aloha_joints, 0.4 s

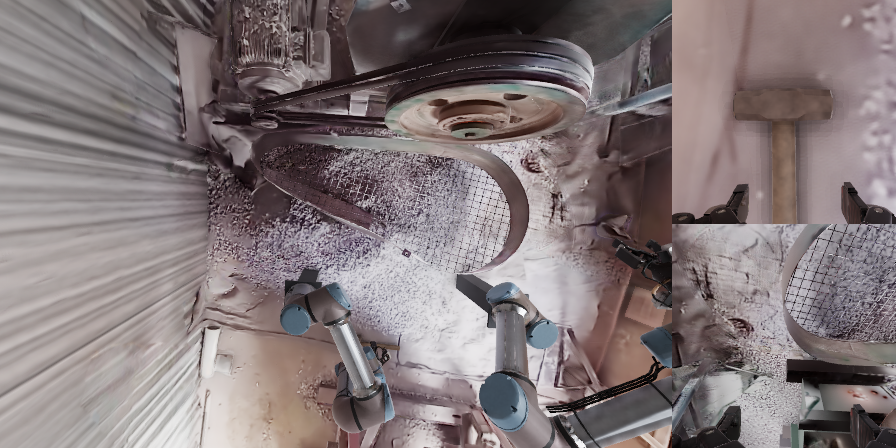R joints 46 -126 110 -94 -71 -41, 376 -512 926, 47 0 -89, -1 100 -1, 87. L joints -63 -7 90 -172 -90 -59, -447 74 72, 0 0 -100, 100 -6 0, 75. Camera 459 299 1734, -10 2 -100, 5 -100 -2
[-1.098, -0.124, 1.570, -3.008, -1.577, -1.026, 0.86, 0.794, -2.194, 1.915, -1.646, -1.242, -0.720, 1.00]

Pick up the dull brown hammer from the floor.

[-1.106, -0.072, 1.515, -3.006, -1.577, -1.043, 0.86, 0.794, -2.194, 1.915, -1.646, -1.242, -0.720, 1.00]
